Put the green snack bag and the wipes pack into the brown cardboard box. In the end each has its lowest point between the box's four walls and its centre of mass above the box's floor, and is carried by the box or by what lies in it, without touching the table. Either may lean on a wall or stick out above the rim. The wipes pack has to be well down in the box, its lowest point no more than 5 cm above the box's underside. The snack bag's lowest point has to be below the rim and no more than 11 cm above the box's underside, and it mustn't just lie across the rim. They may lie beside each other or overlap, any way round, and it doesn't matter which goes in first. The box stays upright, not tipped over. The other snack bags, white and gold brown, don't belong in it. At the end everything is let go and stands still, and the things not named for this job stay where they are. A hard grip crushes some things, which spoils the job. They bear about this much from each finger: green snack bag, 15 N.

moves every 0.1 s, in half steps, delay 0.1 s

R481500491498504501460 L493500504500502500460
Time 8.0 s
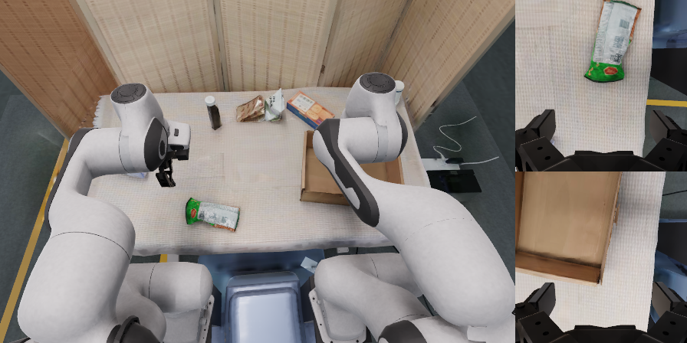C562 R562698361503600503506503400085e565617239 L438701357503600500501500400085e440617239

R459502481499506502460 L486500508498504501460
R433504470497510503460 L478500511498506499460
R410506458495514504470 L469504516496510499460
R421506459495512504484 L469506514496510499470
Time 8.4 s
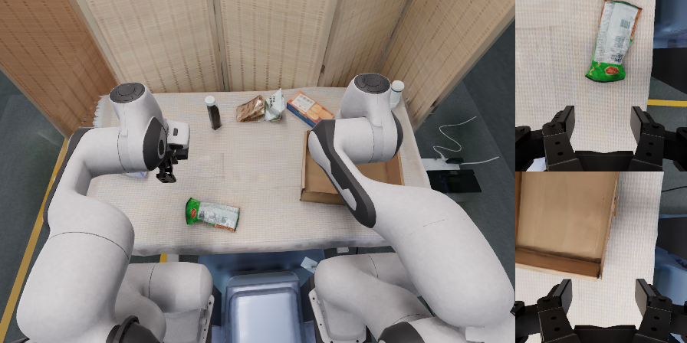C562 R558698360502600503504503400050e565617239 L438701357503600500500500400047e439617239

R422510455495512504500 L467512516494510500480
R421514453495514506500 L468516518492510500494
R416518450495516506500 L468518518492510500500
R412524449495516504500 L468522520492510500500
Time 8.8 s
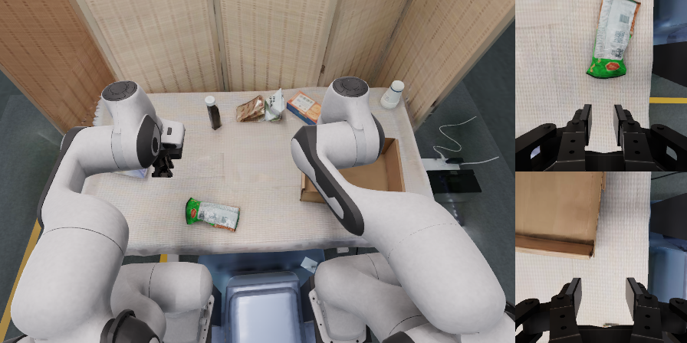C562 R546699356501600500499500400040e565618238 L435701358504600499497499400021e439616240

R410528450493516504500 L468524520492512502500
R412530451493516504500 L470526517494512502500
R413534455493516504500 L471532515494512502500
R413540459495516504500 L472536512494510500500
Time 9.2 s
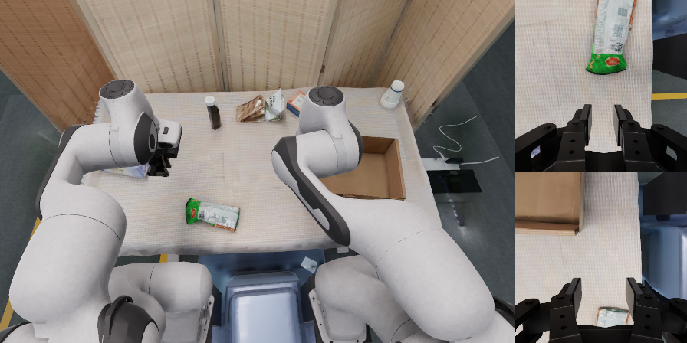C562 R532702351499600498492498400040e565618238 L432703360504600497492498400021e438615244

R412544466495516504500 L474538512494510500500
R412552472495514504500 L476546509494510500500
R411560476493514504500 L477552507494510502500
R415564480491514505500 L478558502494510502500
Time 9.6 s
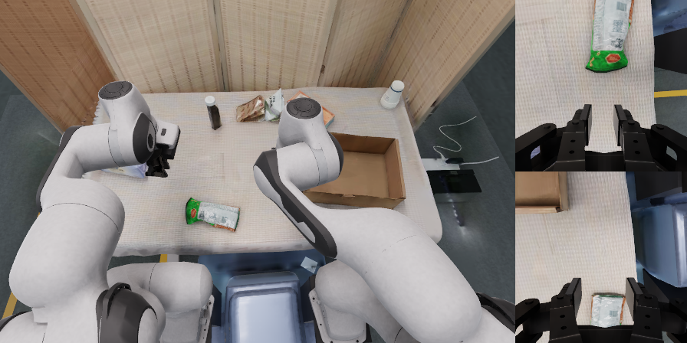C562 R520706346497600498486497401040e565618238 L430707361504600496489496401021e438613248

R415572482491514505500 L481566499494510502500
R418578483491514505500 L482574495494510500500
R420582482491512505500 L484576494494510500500
R424588483490512503500 L485582492494510500500
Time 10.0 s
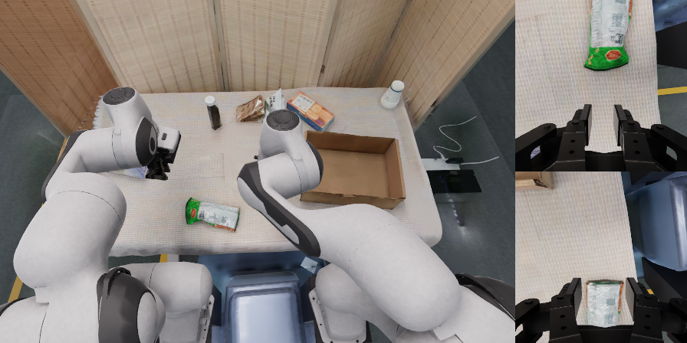C562 R508713344495600496481496402040e563615244 L428714362504600494486495401021e437612252

R428592484490512503500 L485588492494508502500
R433594485490512503500 L487590491496508501500
R442600486490510503500 L487596491496508501500
R446604487490510503500 L489600491496508499500
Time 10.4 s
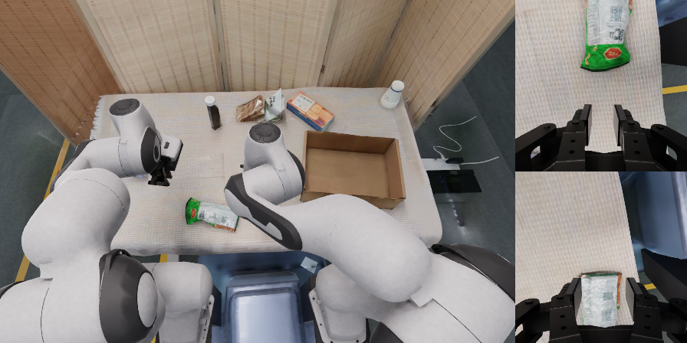C562 R498724343494600495477494403040e559612253 L427725361504600493483494402021e437610258

R452604485491510505500 L489602491494508500500
R458608485493508504500 L489606491494506500500
R465610488492508502500 L491608492496506499500
R471606488492508502500 L494604493496506499500
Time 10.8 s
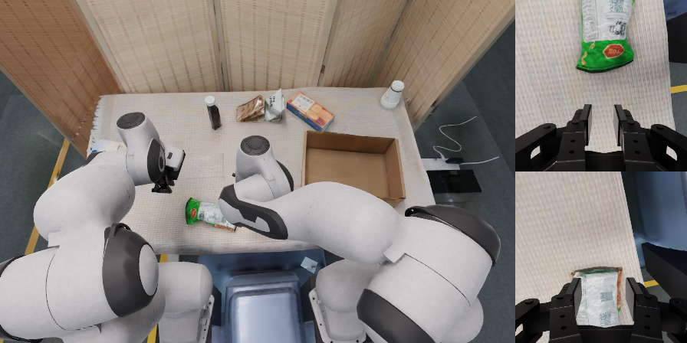C562 R492737342492600494475493403040e555610266 L426737361504600493481493402021e436609267

R480584489492506500500 L498582492496506499500
R489574493494504500500 L500572494
R495564497 L503562495
R496558499 L503558495
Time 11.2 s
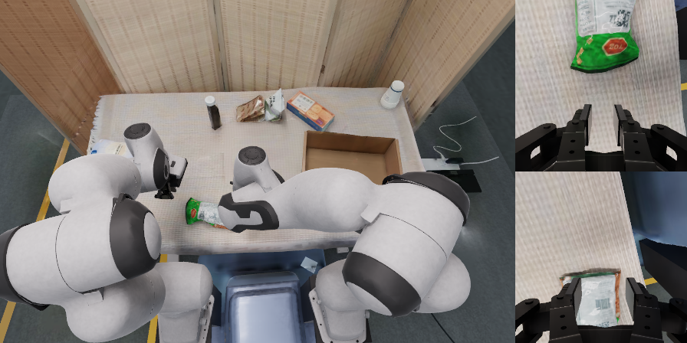C562 R489749341491599492473490404040e551610279 L425748361503600491480492402021e436609278

R497552497 L505554494
R496548495 L506548492
R498542494 L506542492
R498538494 L506538492
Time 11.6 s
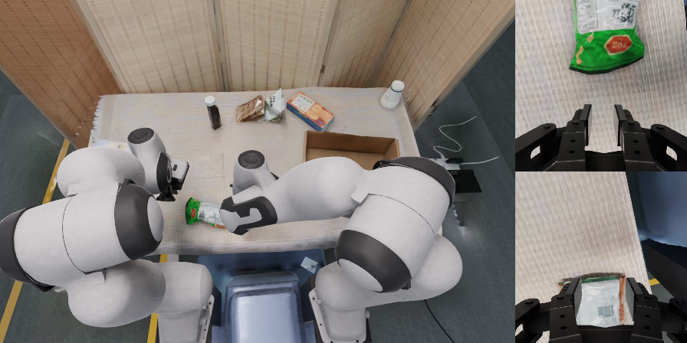C562 R489754341491599492473490404040e550610286 L425754361502600491479492402021e436609284

R498536494 L504536493
R498536494 L504536493
R498534494 L504536493
R498530494 L504530493
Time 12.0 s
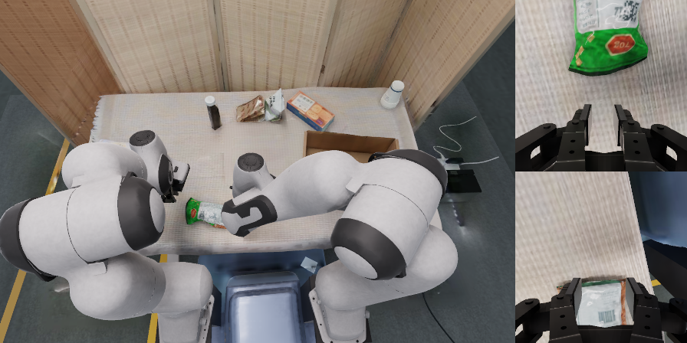C562 R488757341491599492473490404040e549611290 L425757361502600491479492402021e436609288

R500524494 L503524491
R501518496 L504520493
R501516498 L504516493
R501514498 L504516493
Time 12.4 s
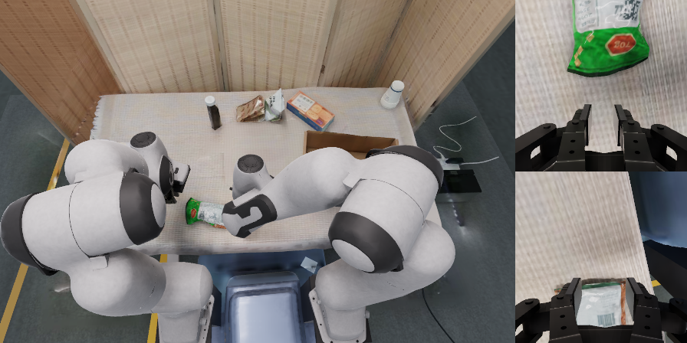C562 R488759341491599492473490404040e549611292 L425758361502600491479492402021e436610290

R501514498 L504516493
R499514496 L504514493
R499512496 L503512495
R497506497 L501506498
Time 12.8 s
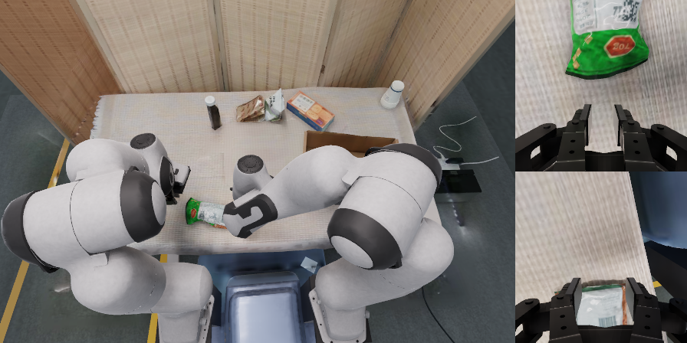C562 R489760341492599492473490404040e549612293 L426760360504600491479492403021e436610291

hold
hold
R499496502
R499496502
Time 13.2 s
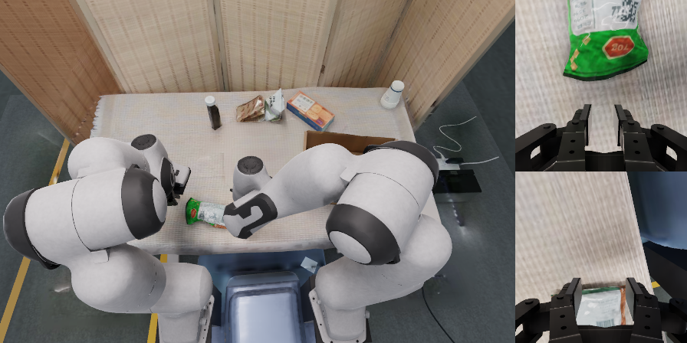C562 R488761340491599491472489405040e548612295 L426761360504599491479491403021e436610292

R499496502
R501496502
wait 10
R500504500 L502502499
R500510500 L504510499
R498512501 L504514499
R498518501 L506520498
R496524501 L505526496
R496528501 L507528494
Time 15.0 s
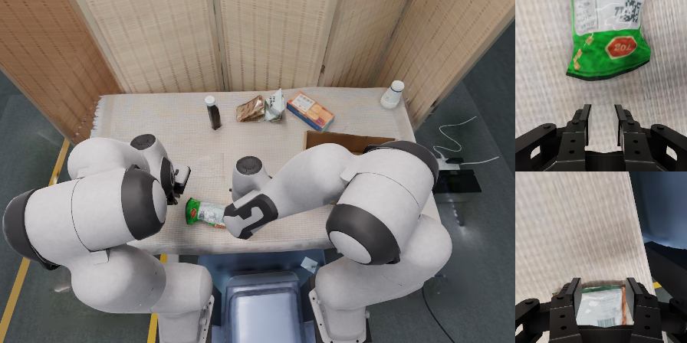C562 R488761341492599492473490404040e548612295 L426760360504600492479493403021e436610292

R496532501 L506534492
R494536500 L506538492
R493536498 L506540492
R491538498 L504540493
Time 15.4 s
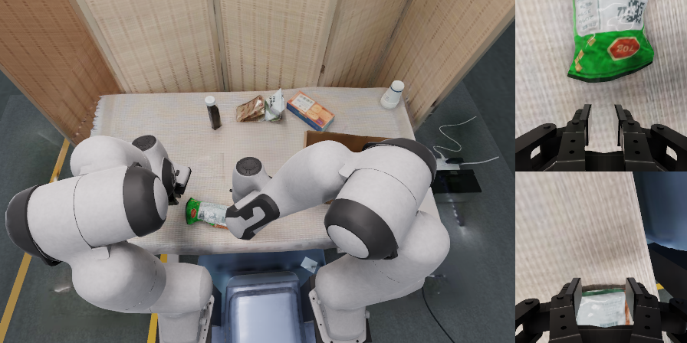C562 R489762341493599492473491404040e548613297 L426762361504600492479493402021e436610293

R491538497 L504540493
R489536497 L504538493
R488536495 L504538493
R488536495 L505538494
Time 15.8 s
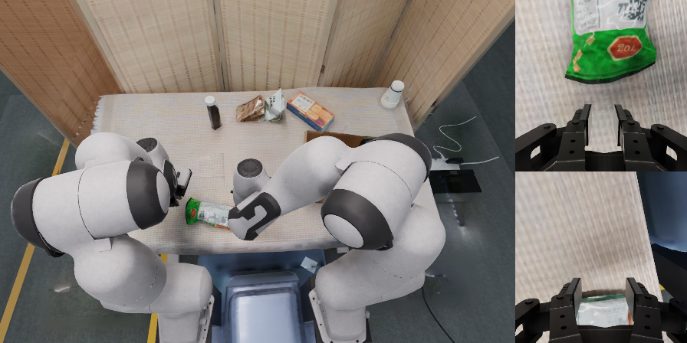C562 R489765341493599492473490404040e548614301 L426765360504600492479493402021e436611297

R486534496 L505538494
R487534498 L507538496
R487536498 L507540496
R487534498 L507538496
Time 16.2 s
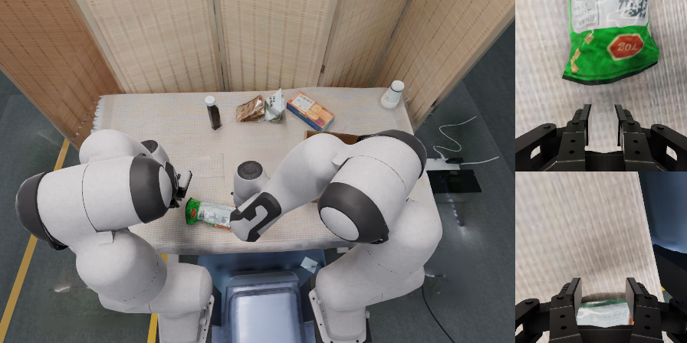C562 R489768341493599492473490404040e547615303 L426767360504600492479493402021e436612299

R487536498 L505538496
R487536498 L506538498
R487534500 L506536498
R487532500 L504534501
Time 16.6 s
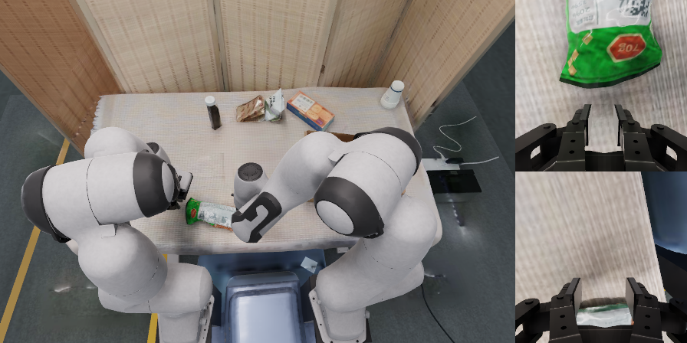C562 R489770341493599492473490404040e546616306 L426770360504600492479493402021e437613302

R487532500 L504534501
R487532500 L502532501
R487530498 L502532501
R487530498 L503532503
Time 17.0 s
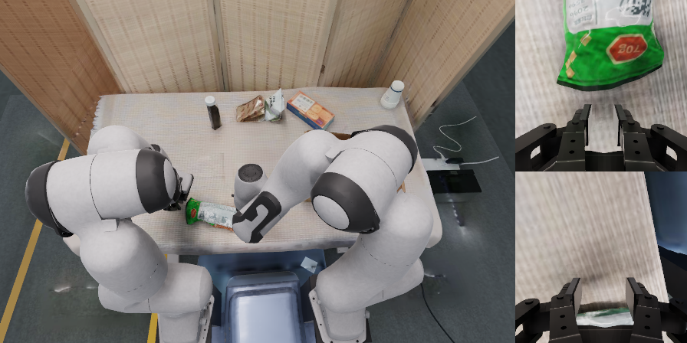C562 R489772341493599492473490404040e545617308 L426772359504600492479493402021e437614304

R487530498 L503532503
R487530500 L501532504
R487530500 L501532504
R489530499 L501532502
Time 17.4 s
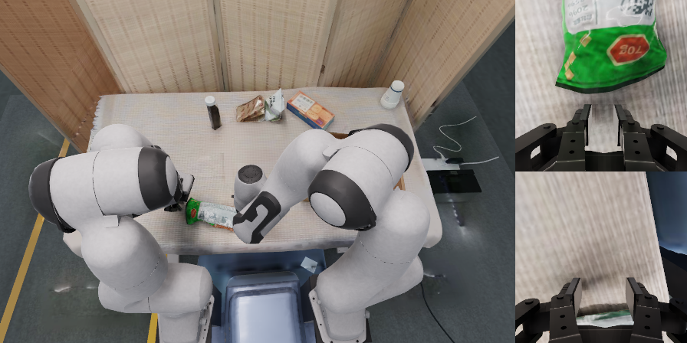C562 R489774341492599492473490404040e544618310 L427773359504600492479493402021e437615306

R489530499 L501532502
R489530499 L501532502
R489530499 L499532502
R489530499 L499530502
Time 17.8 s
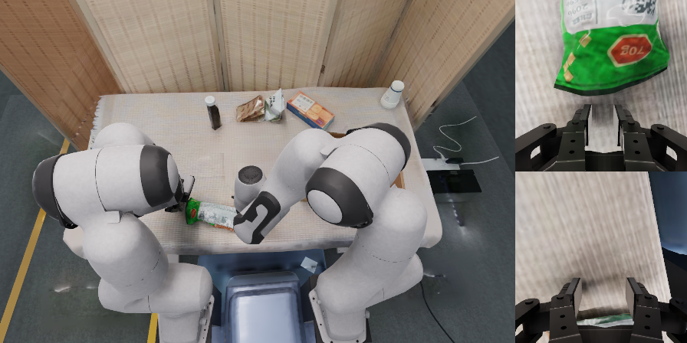C562 R489775341492599492473490404040e544619311 L427775359504600492479493403021e438615308

R500500500500500500500 L500500500500500500500
L500500500
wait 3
R498502501 L500504500
R494506500 L502506499
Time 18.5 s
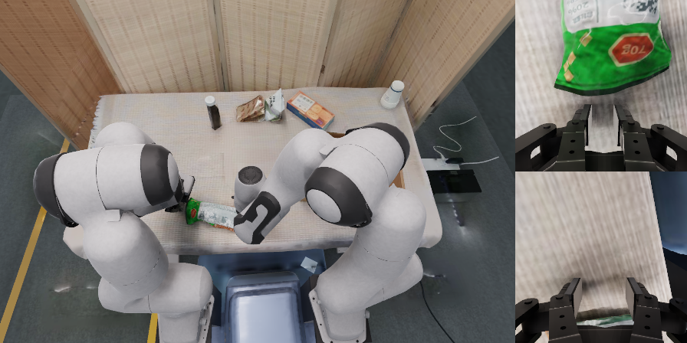C562 R489775341492599492472490404040e544619311 L427775359504600492479493402021e438616309

R492508500 L502508499
R489510499 L504510501498500501500
R485512500499500502500 L506512500
R482514501 L508512500
